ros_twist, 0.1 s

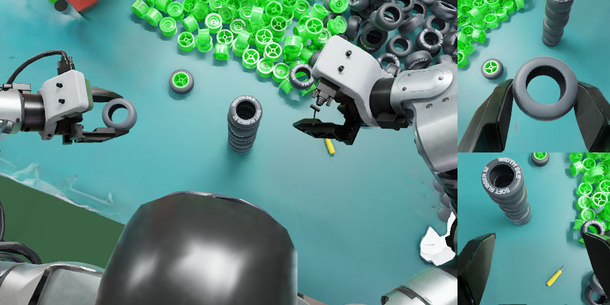R 292 -78 228, 15 61 -78, 95 -31 -7, 71. L 235 195 181, 30 -74 -60, -93 -37 -2, 46. Camera 96 2 722, 21 4 -98, 19 -98 0

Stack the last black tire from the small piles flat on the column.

right_twist: {linear: {x: 0.016, y: -0.067, z: -0.028}, angular: {x: -0.01, y: 0.04, z: -0.23}}
right_gripper: {position: 0.072}
left_twist: {linear: {x: 0.021, y: -0.124, z: 0.078}, angular: {x: 0.01, y: -0.01, z: -0.36}}
left_gripper: {position: 0.035}
